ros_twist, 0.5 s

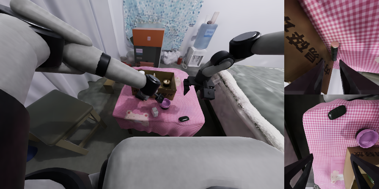R 385 -211 132, 1 -1 -100, 18 98 -1, 79. L 448 56 62, 42 20 -88, -82 51 -27, 32. Base. Camera 65 59 461, 70 1 -72, 0 -100 -1

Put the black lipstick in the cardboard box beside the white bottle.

right_twist: {linear: {x: 0.000, y: 0.000, z: 0.000}, angular: {x: 0.00, y: 0.00, z: 0.00}}
right_gripper: {position: 0.081}
left_twist: {linear: {x: 0.003, y: 0.001, z: -0.075}, angular: {x: -0.06, y: 0.03, z: 0.09}}
left_gripper: {position: 0.031}
cmd_vel: {linear: {x: 0.000, y: 0.000}, angular: {z: 0.000}}
